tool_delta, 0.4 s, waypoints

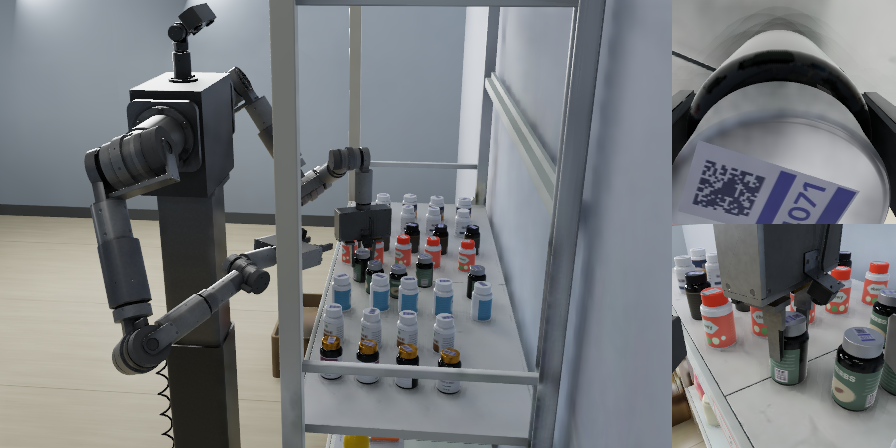R -48 701 1772, 62 12 78, 78 1 -62, 67. L 73 809 1913, -1 100 0, -96 0 -29, 49. Camera 867, 0 34 94, 100 0 0

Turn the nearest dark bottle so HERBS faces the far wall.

R500500500500501500499 L498501485500500499487
